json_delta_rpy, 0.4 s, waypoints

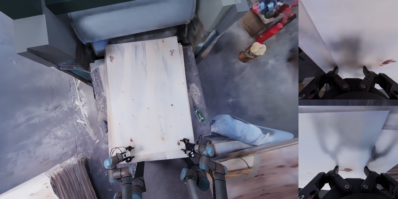R 364 -219 114, 11 64 -76, -99 11 -4, 88. L 395 279 114, -8 -64 -77, 98 -19 5, 88. Camera 778 36 1390, 10 -2 -99, -21 -98 0

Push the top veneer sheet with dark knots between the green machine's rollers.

{"right": {"position": {"x": 25.0, "y": -7.3, "z": 0.0}, "rotation": {"roll": -0.2, "pitch": -0.5, "yaw": -1.4}}, "left": {"position": {"x": 20.7, "y": -8.5, "z": 0.0}, "rotation": {"roll": 0.0, "pitch": 0.3, "yaw": -1.4}}}
